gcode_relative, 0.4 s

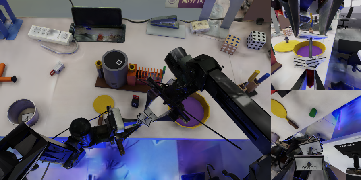R 265 -57 177, -17 53 -83, -69 -67 -28, 43. L 252 -13 120, 30 -95 -5, -95 -30 -1, 15. Camera -11 8 840, 47 -2 -88, -2 -100 1

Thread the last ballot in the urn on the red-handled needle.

T1 G91 G1 X-2.1 Y6.4 Z-9.2 A0.0 B0.0 C0.0 S36.6
T2 G91 G1 X-0.3 Y-0.1 Z0.0 A0.0 B0.0 C0.0 S0.0
